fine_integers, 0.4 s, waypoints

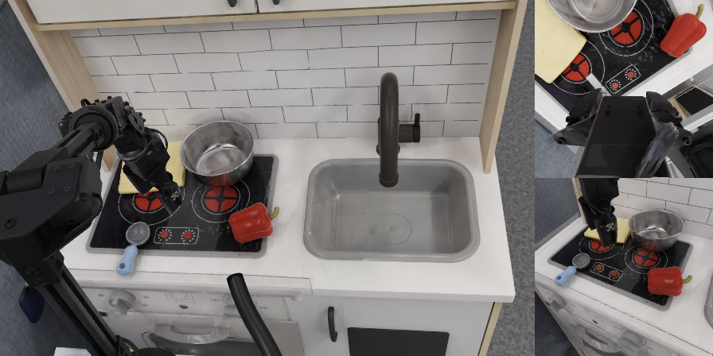R 274 58 166, 2 -7 -100, -55 -83 5, 56. Camera -195 -258 794, 61 20 -76, 15 -98 -15
27450,5831,16647,29483,-8916,644,5600

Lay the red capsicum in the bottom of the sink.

27869,-1566,17088,25872,-15357,2462,5600
